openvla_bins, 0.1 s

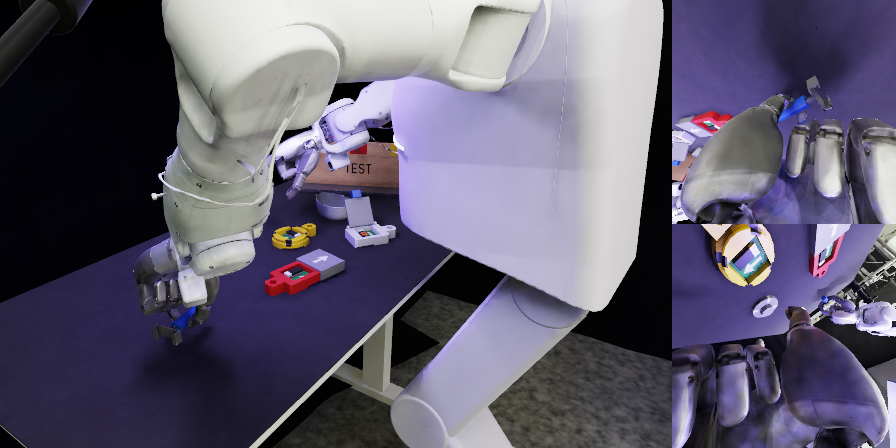R -130 -70 1128, -27 95 -14, 88 19 -43, 63, tips -51 -61 201, -51 -136 201, -21 -78 99, -1 -80 94, 19 -83 88. L -234 151 795, 0 91 42, -91 -17 37, 16, tips -28 90 195, -29 116 197, -12 79 104, 7 80 96, 27 82 87. Camera 498, 0 -92 -40

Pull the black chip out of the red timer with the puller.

121 122 109 112 137 140 108 129 124 127 130 132 128 128 128 128 128 128 128 128 128 128 130 115 142 145 126 126 0 128 128 128 128 128 128 128 128 128 128 128 128 128 128 128
